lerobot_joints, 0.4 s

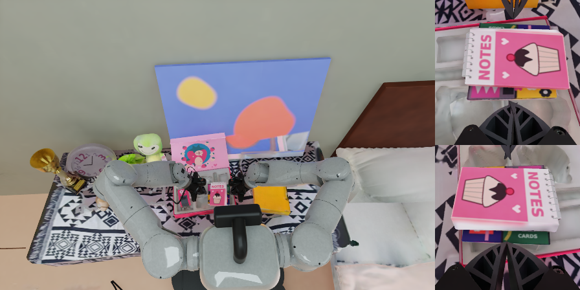R joints -2 -51 -36 -103 60 24 17, 350 -25 93, 3 48 -87, 100 -5 0, 0. L joints 164 51 -119 -99 -61 1 -25, 358 118 93, -2 -49 -87, -100 4 0, 0. Camera -132 46 1303, 54 0 -84, -4 -100 -2
{"right_j1.pos": -2.3, "right_j2.pos": -50.6, "right_j3.pos": -35.7, "right_j4.pos": -102.8, "right_j5.pos": 60.1, "right_j6.pos": 23.8, "right_j7.pos": 17.1, "right_grip.pos": 0, "left_j1.pos": 164.2, "left_j2.pos": 50.5, "left_j3.pos": -119.5, "left_j4.pos": -99.5, "left_j5.pos": -60.7, "left_j6.pos": 0.6, "left_j7.pos": -24.7, "left_grip.pos": 0}

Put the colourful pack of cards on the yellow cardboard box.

{"right_j1.pos": -4.3, "right_j2.pos": -53.3, "right_j3.pos": -34.8, "right_j4.pos": -100.9, "right_j5.pos": 60.7, "right_j6.pos": 24.0, "right_j7.pos": 15.8, "right_grip.pos": 0, "left_j1.pos": 165.8, "left_j2.pos": 54.2, "left_j3.pos": -119.1, "left_j4.pos": -98.5, "left_j5.pos": -62.7, "left_j6.pos": 0.3, "left_j7.pos": -22.6, "left_grip.pos": 0}
